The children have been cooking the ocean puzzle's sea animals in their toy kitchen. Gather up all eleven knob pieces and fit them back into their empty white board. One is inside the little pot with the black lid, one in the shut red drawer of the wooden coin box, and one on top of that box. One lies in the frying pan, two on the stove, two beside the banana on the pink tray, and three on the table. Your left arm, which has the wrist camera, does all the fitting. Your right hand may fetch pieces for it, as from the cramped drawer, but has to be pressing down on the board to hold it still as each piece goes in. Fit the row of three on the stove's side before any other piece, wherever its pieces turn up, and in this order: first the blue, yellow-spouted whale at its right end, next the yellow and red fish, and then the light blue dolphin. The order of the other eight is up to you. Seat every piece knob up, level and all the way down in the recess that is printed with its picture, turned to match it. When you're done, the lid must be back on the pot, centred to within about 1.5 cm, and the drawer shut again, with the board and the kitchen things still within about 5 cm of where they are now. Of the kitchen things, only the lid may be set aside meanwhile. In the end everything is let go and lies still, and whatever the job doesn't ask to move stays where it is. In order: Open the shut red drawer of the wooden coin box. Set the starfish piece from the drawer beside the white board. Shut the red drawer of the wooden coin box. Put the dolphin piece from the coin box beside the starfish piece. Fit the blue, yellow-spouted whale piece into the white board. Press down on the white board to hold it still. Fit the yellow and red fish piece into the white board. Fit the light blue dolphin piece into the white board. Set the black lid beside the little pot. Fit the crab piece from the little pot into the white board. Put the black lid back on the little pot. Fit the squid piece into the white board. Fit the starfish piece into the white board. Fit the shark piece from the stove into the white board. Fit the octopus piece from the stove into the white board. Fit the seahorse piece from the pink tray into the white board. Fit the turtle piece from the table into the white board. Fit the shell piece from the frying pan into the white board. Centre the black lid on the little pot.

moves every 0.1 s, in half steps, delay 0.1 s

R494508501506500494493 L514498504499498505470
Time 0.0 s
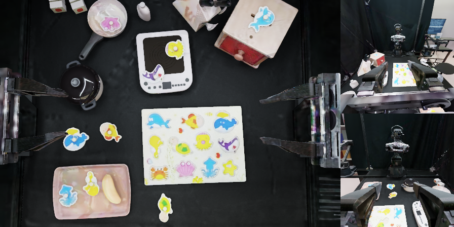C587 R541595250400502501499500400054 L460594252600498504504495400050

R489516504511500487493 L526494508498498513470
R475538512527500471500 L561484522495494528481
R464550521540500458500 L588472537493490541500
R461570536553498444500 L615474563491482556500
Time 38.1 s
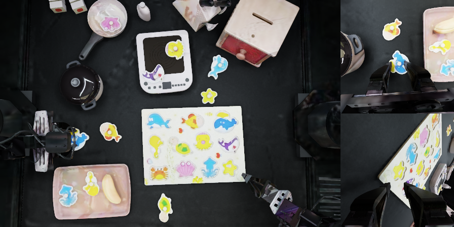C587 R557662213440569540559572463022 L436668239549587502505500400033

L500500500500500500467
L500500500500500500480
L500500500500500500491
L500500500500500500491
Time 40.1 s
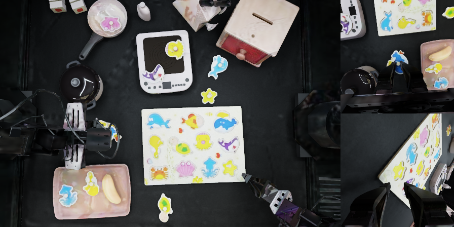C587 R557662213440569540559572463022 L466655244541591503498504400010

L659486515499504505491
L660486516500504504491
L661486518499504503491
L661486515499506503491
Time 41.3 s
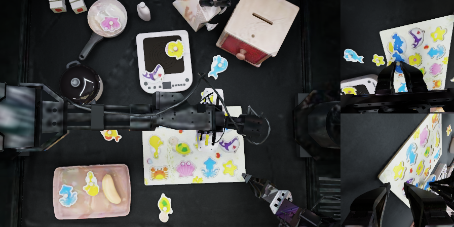C587 R557662213440569540559572463022 L539662253525597501488504401010

L558496504500502493491
L538492501500500493491
L525484499499500491491
L518476499499500491491
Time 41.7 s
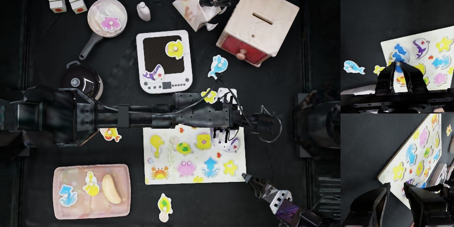C587 R557662213440569540559572463022 L543665253524597501487504401010

L516474500499500491491
L513472499500500493491
L513472499500500493491
L513474499500500493491
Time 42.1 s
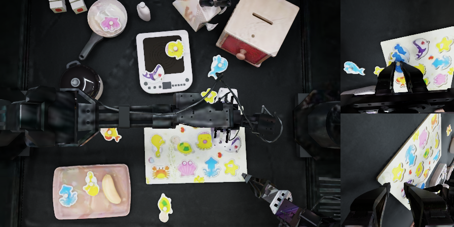C587 R557662213440569540559572463022 L543665253525597501487504401010

L513472499500500493491
L511474498499500494491
L509476499
L506480499
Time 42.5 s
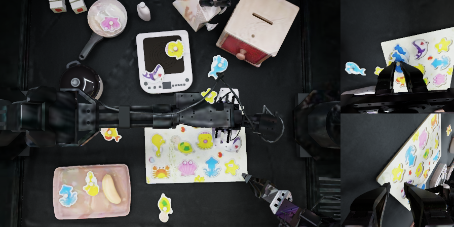C587 R557662213440569540559572463022 L544664253526597501488504401010

L504484500
L503486501
L502488499
L503488501
L501488502
L501490502
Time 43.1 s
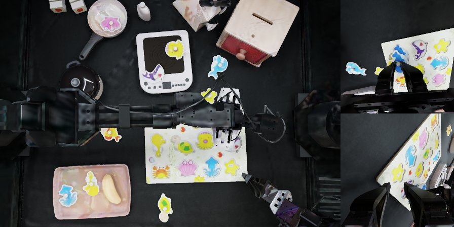C587 R557662213440569540559572463022 L544664253527596501487504401010

L502490499
hold
hold
hold
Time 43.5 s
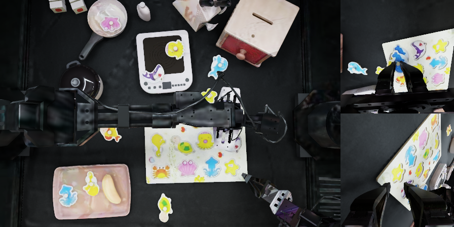C587 R557662213440569540559572463022 L545663253527596501487504401010

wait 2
R507504500500500500478
R510510501498500501478
R510512501500500500489
R511512503
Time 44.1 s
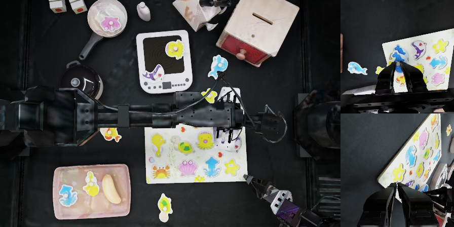C587 R557663213439569539558572462000 L545662253527596501487504401010

R511512503
R510512506
R506512503
R505512504
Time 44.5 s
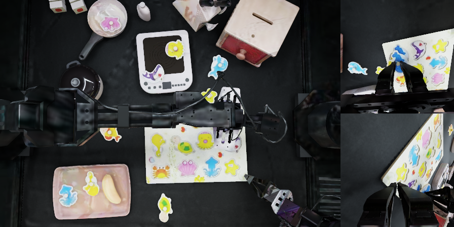C587 R558664213439569539558572462000 L545662253527596501487504401010

R505512504
R505512504
R505514504
R505514504
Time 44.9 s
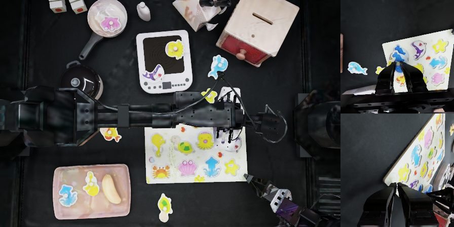C587 R558665213439569539558572462000 L545662253527596501487504401010

R505514504
R505512504
R503512505
R504516507
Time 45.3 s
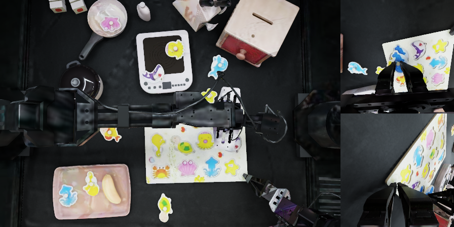C587 R558666213439569539557573462000 L545662253527596501487504401010

R506516506
R508516507
R508516507
R508514507
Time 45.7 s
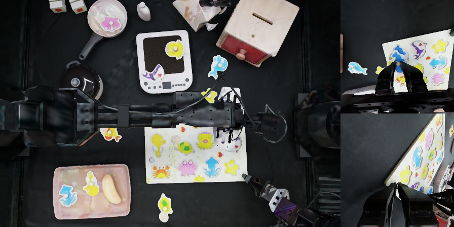C587 R557666213438568539557573463000 L545662253527596501487504401010

R508514507
R508514507
R508514507
R508514507
R508514507
R508514507
R508514507
R508514507
R508514507
R508514507 L505504497500502500491
R508514507 L511508496497504499492
R510514506 L513514495
R508514507 L510530494498504504491
R508514507 L503536494499504505492
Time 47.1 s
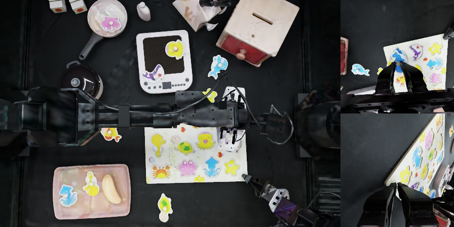C587 R557666213438568539557573463000 L548659252530595499486504401010

R508514507 L500534496499504505492
R508514507 L498530497499502505492
R508514507 L496532498
R508514507 L495532499500502507492
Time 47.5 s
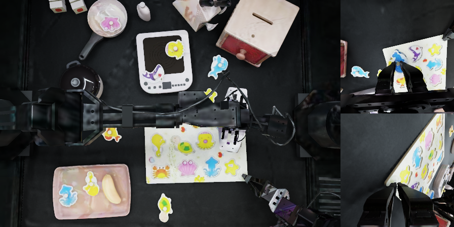C587 R557666213438568539557573463000 L548659252530595498485503401010

R508514507 L496532500
R508514507 L493532500
R508514507 L496524500
R508514507 L497514499
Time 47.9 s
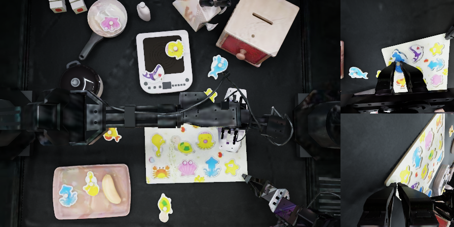C587 R557666213438568539557573463000 L548662252529596498484503401010

R508514507 L496512500
R508514507 L498504501
R508514507
R508514507
R508514507
R508514507
R508514507 L502506499
R508514507 L503510498499500498492
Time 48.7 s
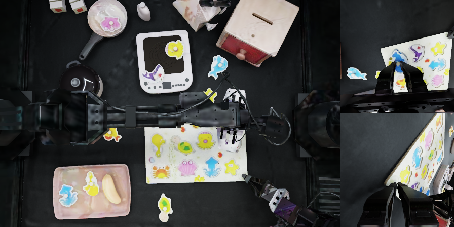C587 R557666213438568539557573463000 L547664252527596498484503401010

R508514507 L505510497
R508516507 L505506497
R508516507 L503506498
R508514507 L505502497
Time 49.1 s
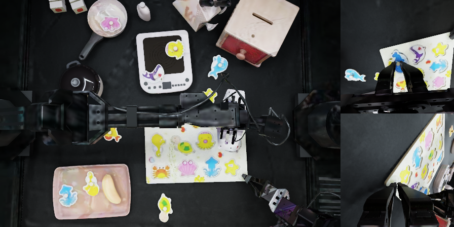C587 R557666213438568539557573463000 L548666252528596498484502401010

R510512506 L505498497
R510514506 L507498496
R508514507 L503500498498498492492
R509514508 L501502497496500486492
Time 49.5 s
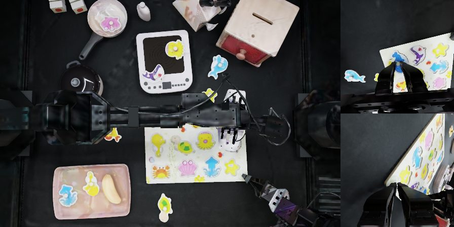C587 R557666213438568539557573463000 L549666251528596497484502401010

R509514508 L497502499494500482491
R509514508 L496500500493500481492
R509516508 L495502499493500481492
R509516508 L495502499493500481492
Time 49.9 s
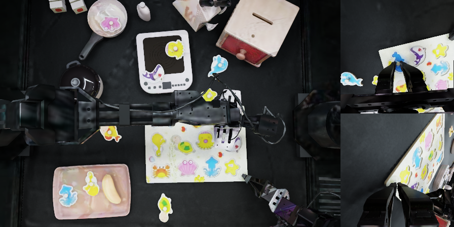C587 R557666213438568539557573463000 L549667251539592494484500401010

R508516507 L493502500493500481492
R508516507 L493504500494500482492
R510514506 L492504498497500490492
R510514506 L493502500
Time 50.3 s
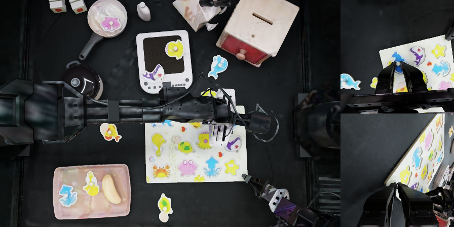C587 R557666213438568539557573463000 L549667251549587491483499401010

R511514507 L492502498
R509514508 L493504500
R509514508 L493504500
R509514508 L495502499
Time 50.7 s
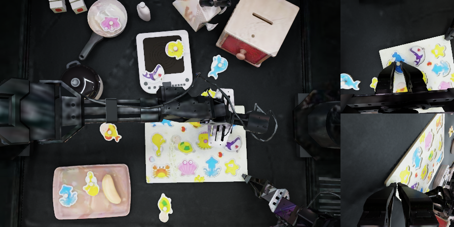C587 R557666213438568539557573463000 L548667251549587491484499401010

R510514506 L496502500
R511514507 L496502500
R511514507
R509516508 L496504500
R509516508
R509516508
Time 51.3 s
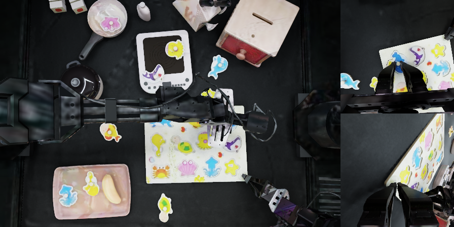C587 R557666213438568539557574463000 L548667251549587491484499401010

R511516507
R511516507
R511516507 L498502501500498500525
R509516508 L500498500500500500525
R509514508 L500484500500498500519
R511514507 L501472502
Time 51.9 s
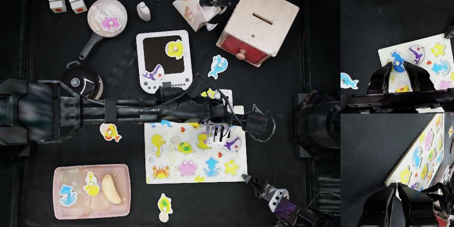C587 R557666213437568539557574463000 L547668251548587491483499401033

R511516507 L492450502495484503500
R511516507 L485430502487472505500
R509516508 L460428498483456510500
R509516508 L437436495481446511500
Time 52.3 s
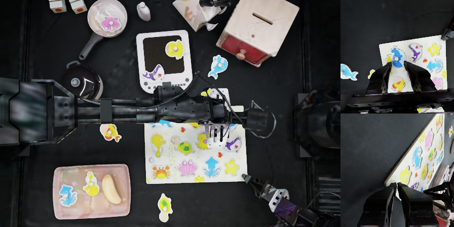C587 R557666213437568539557574463000 L540662251541591492505489401033

R511516507 L410452492478428517500
R511516507 L393462483475416521500
R511516507 L386472478476410523500
R509516508 L388478477478408522500
